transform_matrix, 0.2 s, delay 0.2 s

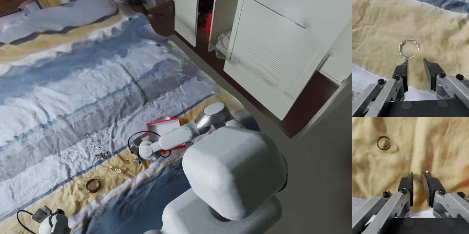R 505 55 16, 31 9 -95, 25 -97 -1, 18. L 467 547 50, 47 21 -86, 41 -91 0, 23. Camera -45 176 1228, 47 -32 -82, -56 -83 0
right matrix: 0.917 0.253 0.310 0.505 0.236 -0.968 0.091 0.055 0.323 -0.011 -0.946 0.016; gripper: 0.018
left matrix: 0.783 0.405 0.472 0.467 0.349 -0.914 0.206 0.547 0.515 0.003 -0.857 0.050; gripper: 0.023

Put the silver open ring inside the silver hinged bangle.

right matrix: 0.919 0.250 0.304 0.502 0.237 -0.968 0.082 0.052 0.315 -0.004 -0.949 0.011; gripper: 0.019
left matrix: 0.774 0.413 0.480 0.464 0.354 -0.911 0.213 0.567 0.525 0.005 -0.851 0.051; gripper: 0.022
